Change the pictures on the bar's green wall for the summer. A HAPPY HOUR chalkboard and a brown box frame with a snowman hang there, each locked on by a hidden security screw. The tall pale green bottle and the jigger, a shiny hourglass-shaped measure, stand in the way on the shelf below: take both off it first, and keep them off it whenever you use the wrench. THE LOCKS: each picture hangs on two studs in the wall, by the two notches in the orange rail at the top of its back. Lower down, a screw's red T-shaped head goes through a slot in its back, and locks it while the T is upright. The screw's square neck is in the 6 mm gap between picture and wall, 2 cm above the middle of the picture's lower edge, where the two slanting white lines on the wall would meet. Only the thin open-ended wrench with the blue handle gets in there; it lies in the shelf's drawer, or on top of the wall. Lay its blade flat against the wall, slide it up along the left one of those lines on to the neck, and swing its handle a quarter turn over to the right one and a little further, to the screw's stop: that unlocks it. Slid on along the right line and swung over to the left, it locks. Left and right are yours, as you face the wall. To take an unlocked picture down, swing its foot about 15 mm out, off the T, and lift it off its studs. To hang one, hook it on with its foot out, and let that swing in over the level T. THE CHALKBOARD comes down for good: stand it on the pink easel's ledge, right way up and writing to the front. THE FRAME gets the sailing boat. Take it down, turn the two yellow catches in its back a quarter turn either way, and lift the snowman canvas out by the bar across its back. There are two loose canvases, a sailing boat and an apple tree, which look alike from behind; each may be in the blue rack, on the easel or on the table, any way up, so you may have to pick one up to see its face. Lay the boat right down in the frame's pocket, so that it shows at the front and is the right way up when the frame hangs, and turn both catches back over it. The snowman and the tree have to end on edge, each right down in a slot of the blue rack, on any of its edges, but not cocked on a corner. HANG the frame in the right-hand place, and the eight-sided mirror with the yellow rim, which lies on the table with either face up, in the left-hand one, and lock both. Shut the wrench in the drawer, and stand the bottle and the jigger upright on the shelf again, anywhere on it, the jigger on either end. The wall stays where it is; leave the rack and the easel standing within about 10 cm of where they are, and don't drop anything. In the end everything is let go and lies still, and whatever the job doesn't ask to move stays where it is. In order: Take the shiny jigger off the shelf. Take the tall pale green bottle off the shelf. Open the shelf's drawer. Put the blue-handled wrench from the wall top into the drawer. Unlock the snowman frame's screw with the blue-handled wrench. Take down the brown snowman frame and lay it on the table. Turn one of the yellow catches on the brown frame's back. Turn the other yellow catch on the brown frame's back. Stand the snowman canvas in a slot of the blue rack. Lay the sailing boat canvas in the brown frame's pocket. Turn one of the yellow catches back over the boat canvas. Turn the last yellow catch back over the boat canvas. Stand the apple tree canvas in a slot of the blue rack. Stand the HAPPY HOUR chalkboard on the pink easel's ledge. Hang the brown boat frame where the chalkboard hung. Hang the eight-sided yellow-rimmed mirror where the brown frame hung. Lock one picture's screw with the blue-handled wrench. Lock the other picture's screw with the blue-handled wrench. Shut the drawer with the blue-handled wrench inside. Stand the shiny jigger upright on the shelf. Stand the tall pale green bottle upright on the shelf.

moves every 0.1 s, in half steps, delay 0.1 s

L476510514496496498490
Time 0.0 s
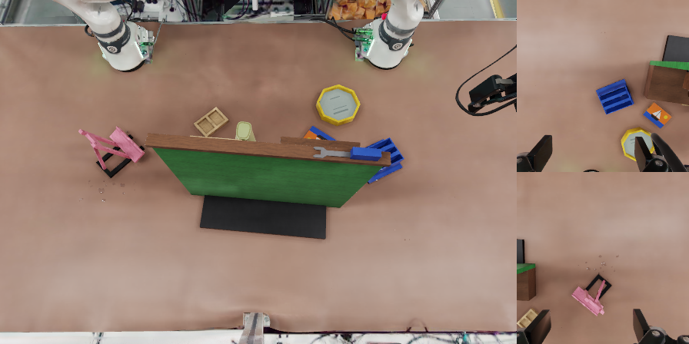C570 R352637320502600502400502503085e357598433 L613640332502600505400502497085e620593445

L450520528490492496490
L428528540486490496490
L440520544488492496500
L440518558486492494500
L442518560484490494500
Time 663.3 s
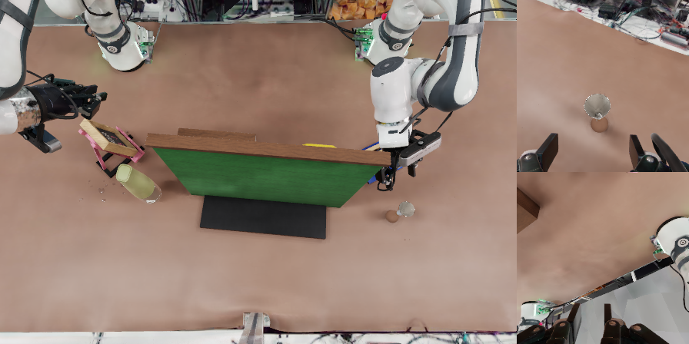C570 R395664364535568564419487558026e386605430 L597716317533577445414501450075e597598443

L512510488498498500500
L508508492
L504504494
L500502496
hold
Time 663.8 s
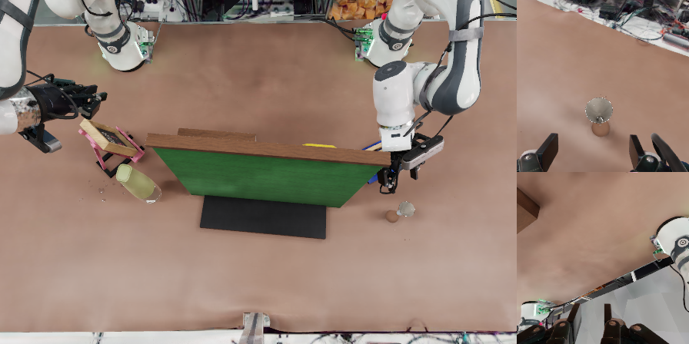C570 R395664364535568564419487558026e386605430 L599717315533577445414501450075e595599441

hold
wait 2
L506516488
L512530476
L520542466
L524550460
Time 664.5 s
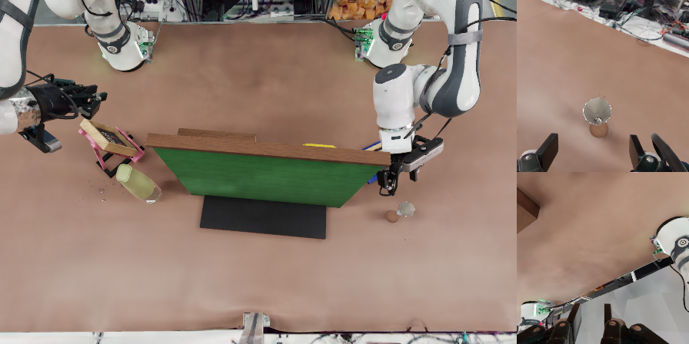C570 R395664364535568564419487558026e386605430 L600720313532577445414499448075e592602438

L524550458
L522548458
L514532468
L508514478
L500500488
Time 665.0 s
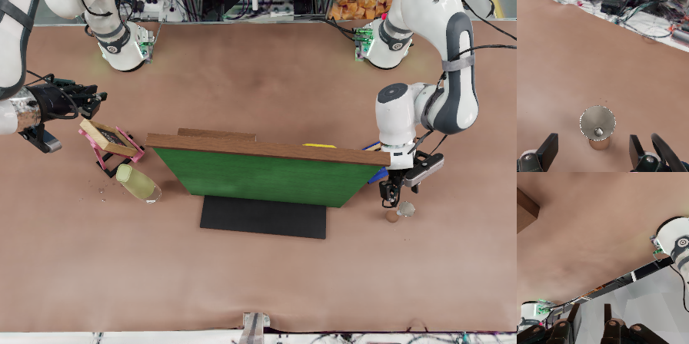C570 R395664364535568564419487558026e386605430 L604729308533577446415500448075e587608431

L496492494
L500496494
L504504492
L508512488
L510518484
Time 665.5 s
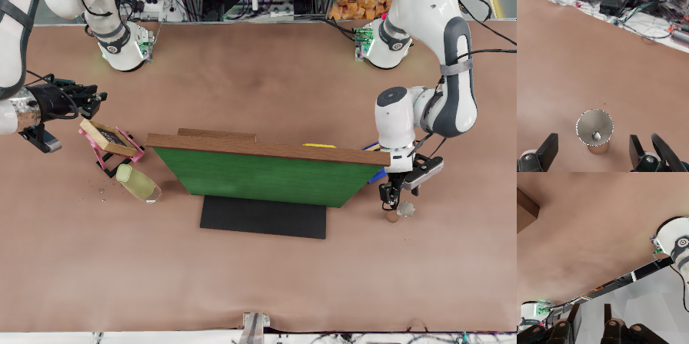C570 R395664364535568564419487558026e386605430 L604729306533577445414500448075e586610429

L510520482
L510520480
L510520480
L508518482
L506512486
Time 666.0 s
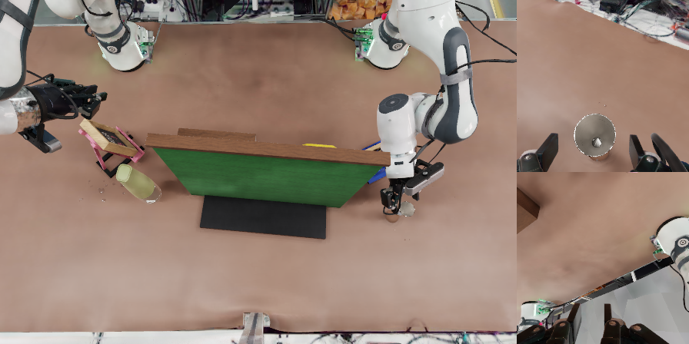C570 R395664364535568564419487558026e386605430 L606733303533577445414500448075e585612425

L506510486
L504510486
L504508488
L504508488
L504506490
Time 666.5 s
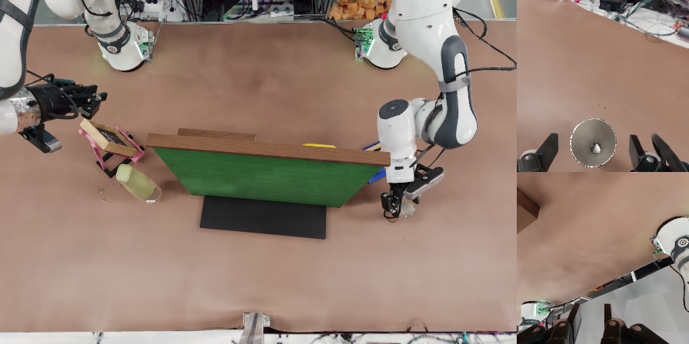C570 R395664364535568564419487558026e386605430 L607736301533577445414500448075e584615423

L504504492
L502500494
L500498496
L500496498
L500496498498502500460
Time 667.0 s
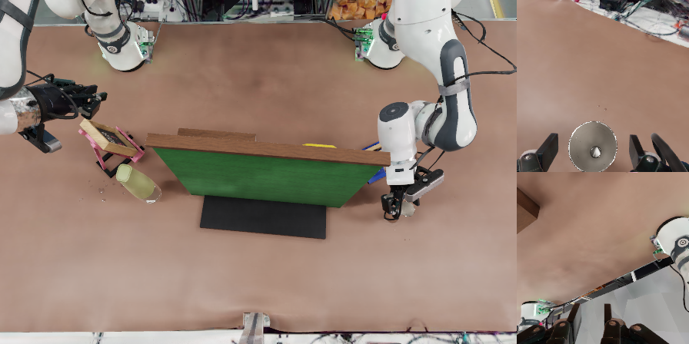C570 R395664364535568564419487558026e386605430 L607737300533577445414500448075e584616422

L500496498498502500460
L502496500500500500460
L504496500500500498460
L504496500500500498460
L504496500500500498460
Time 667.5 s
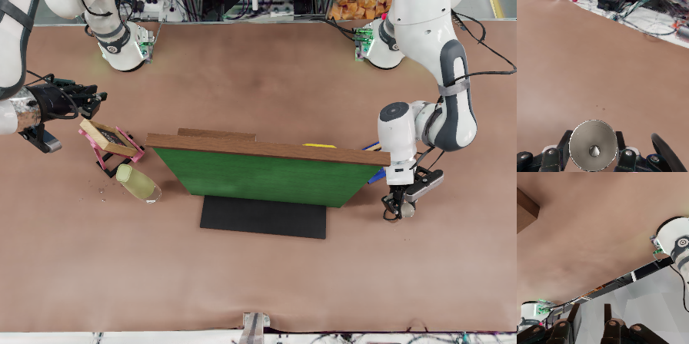C570 R395664364535568564419487558026e386605430 L607737300533577445414500449046e584616421

L502496500500500498460
hold
hold
hold
hold
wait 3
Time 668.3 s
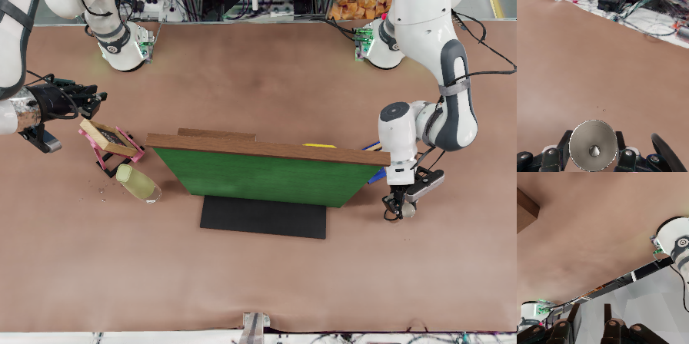C570 R395664364535568564419487558026e386605430 L607737300533577445414500449046e584616422

hold
L502478502
L502454502
L500434502
L498418506
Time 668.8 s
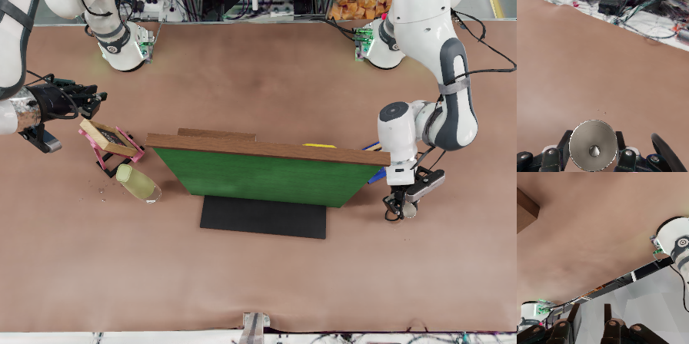C570 R395664364535568564419487558026e386605430 L608734299535575444414502449046e584615423

L496434512
L496454516502500506490
L496476518502500506490
L496492522504500506490
L496498522504500504490
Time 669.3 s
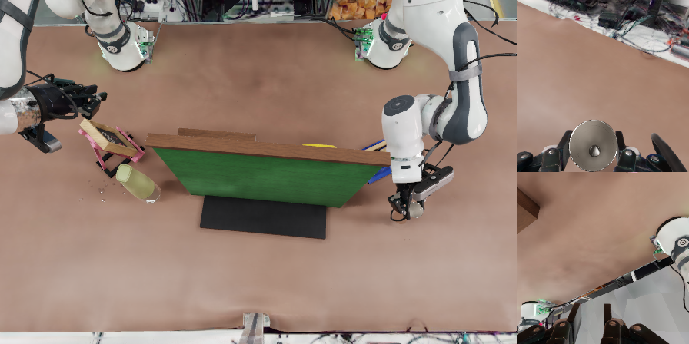C570 R395664364535568564419487558026e386605430 L608726297535575444414501449046e587611426

L496498522504502504490
L494496520502502506490
L494494516
L496494510
L496496504
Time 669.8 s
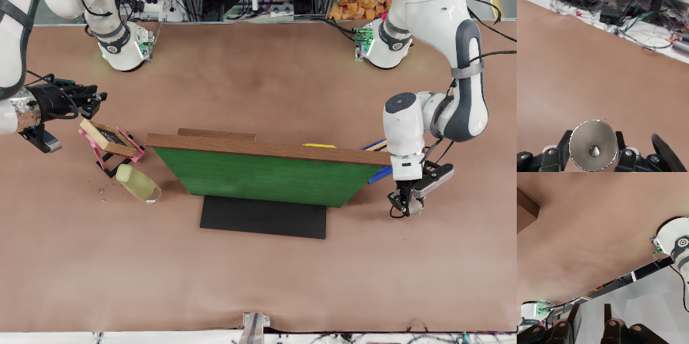C570 R395664364535568564419487558026e386605430 L608726300534576445414500448046e589610427

hold
L498502496
L500504494
L500502494
L502502492
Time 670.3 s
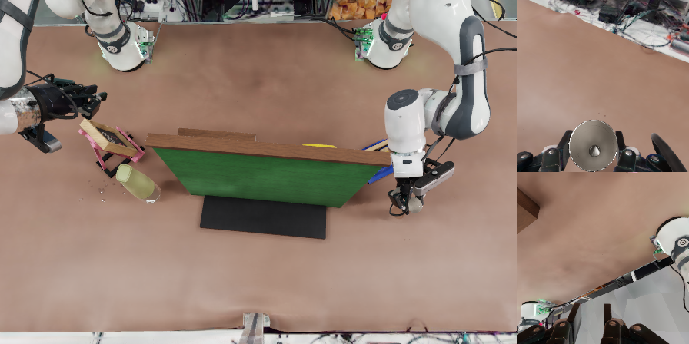C570 R395664364535568564419487558026e386605430 L607725301533577445414500449046e590608428

L502502494
L502502494
L504502494
L504502494
L504502494
L502504494
L500504494
L500504494
L500504494
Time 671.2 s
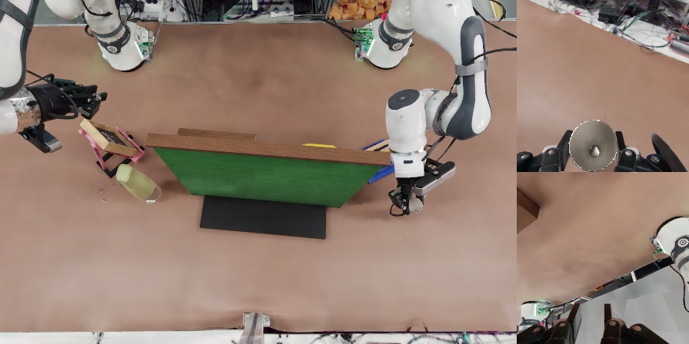C570 R395664364535568564419487558026e386605430 L607725301532577445414499449046e590608427

L500502494
L500502494
L500500494
L500498496
hold
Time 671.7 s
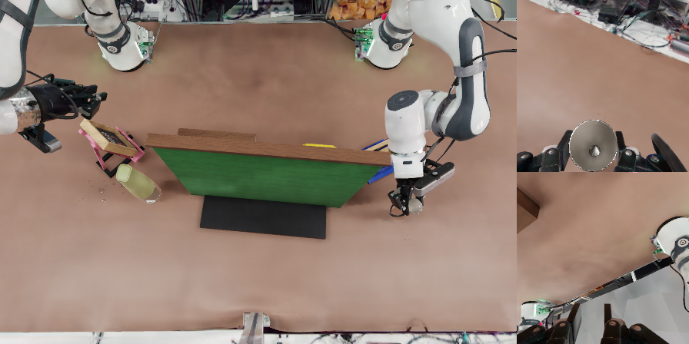C570 R395664364535568564419487558026e386605430 L607726300532577444414500449046e590609427

hold
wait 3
L478494520
L456488540
L438482556
L428478574
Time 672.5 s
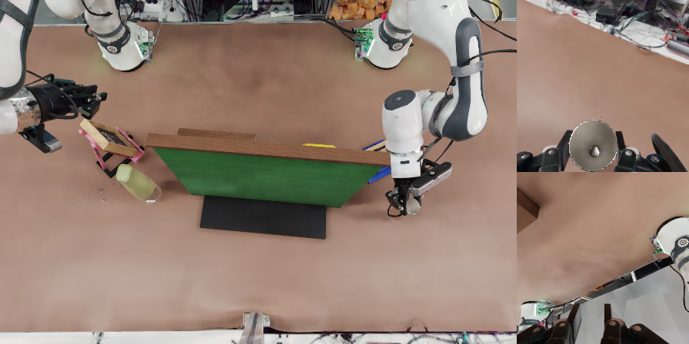C570 R395664364535568564419487558026e386605430 L604725301532576443414499450046e589609428

L429476586
L443476584506496500490
L447476588506496502490
L447474590508498502490
L462480578506498504490
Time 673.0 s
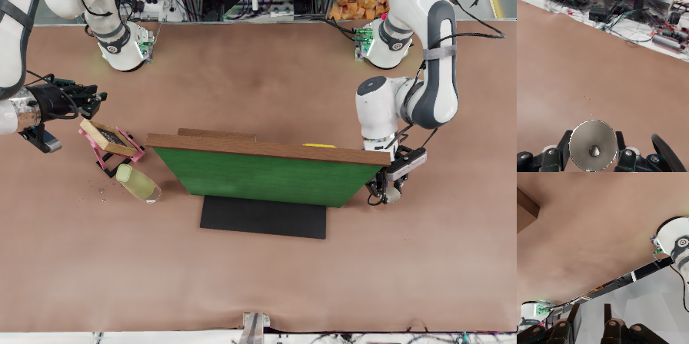C570 R395664364535568564419487558026e386605430 L590722309534574442414500449046e584606437

L458480582508498504490
L455482586508498504490
L445480594508498504490
L435478598508498504490
L451484586508500504490
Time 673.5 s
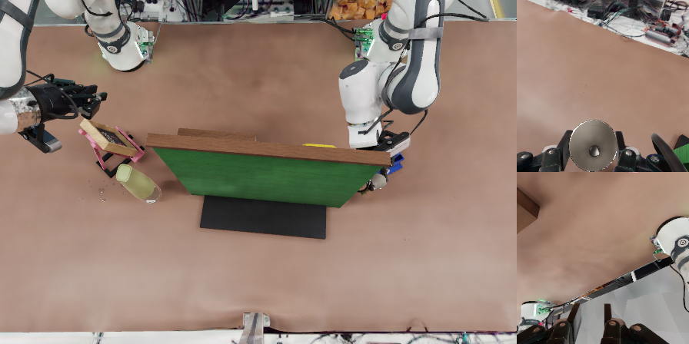C570 R395664364535568564419487558026e386605430 L580718319534574442414500449046e586602445

L453486584508500504490
L455488584508500504490
L447486590508498504490
L439486596508498506490
L452490582508500506490
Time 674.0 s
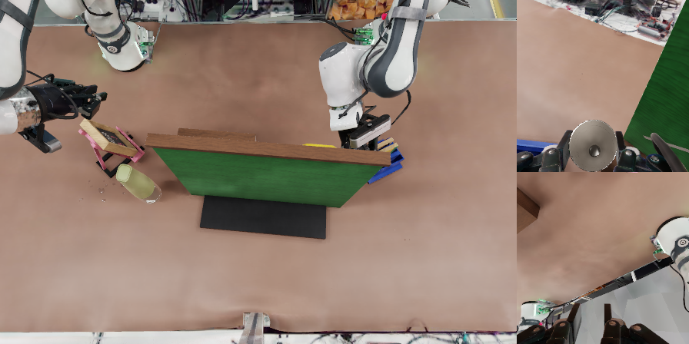C570 R395664364535568564419487558026e386605430 L568715329535574442414500449046e590598451

L452492578510500504490
L450494578510500504490
L454496572510500504490
L460506542510500504490
L470518512510498504490
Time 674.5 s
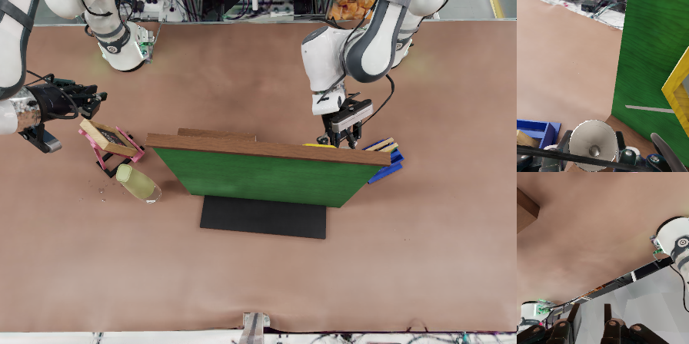C570 R395664364535568564419487558026e386605430 L558712337534574441414499449046e593597454

L484524484510498502490
L492528466508500500490
L496528460506500496490
L498524472504500496490
L496526488504500496490
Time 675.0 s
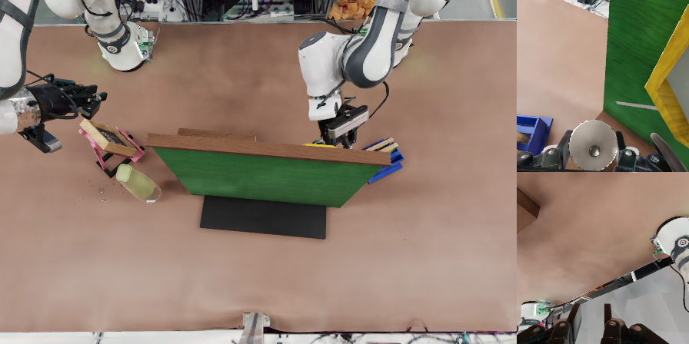C570 R395664364535568564419487558026e386605430 L555715334532576444414498448046e588599453

L494528500
L494524506506500498490
L496524506506500498490
L496524506506500500490
L498524506506500500490
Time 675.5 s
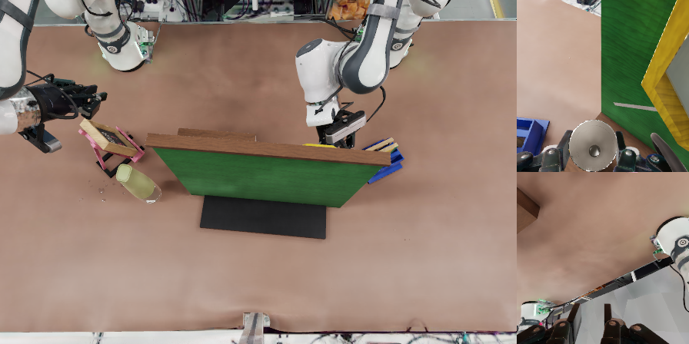C570 R395664364535568564419487558026e386605430 L555718332533575443414499448046e583601452

L498522506506500500490
L498520506506500500490
L498520508
L498520508
L498520508
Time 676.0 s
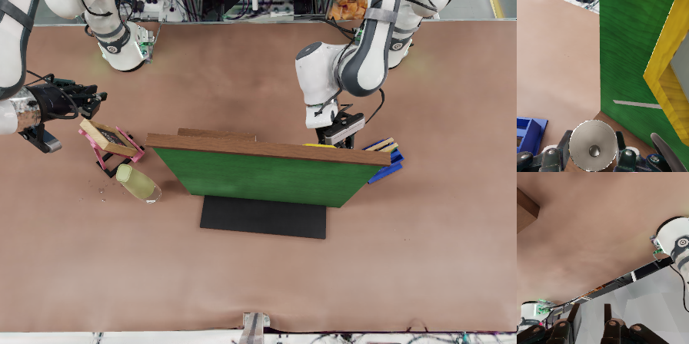C570 R395664364535568564419487558026e386605430 L555720332533575443414499449046e582602452

L498520508
L498516508
L500514508
L500512508
L498510508
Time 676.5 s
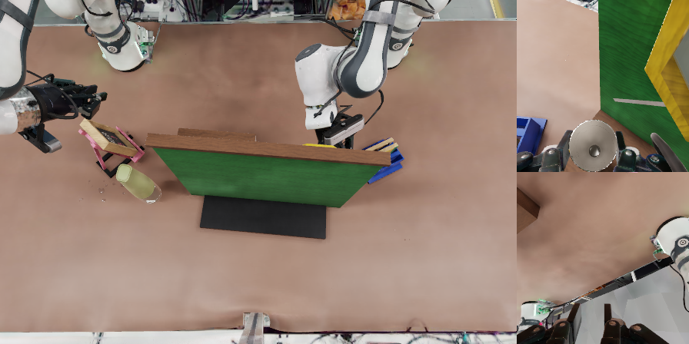C570 R395664364535568564419487558026e386605430 L555721332533575443414499449046e581603452

L498510508506500500529
L498510508504500500529
L498510508504500500529
L500508506502500498522
L502504504502500498509
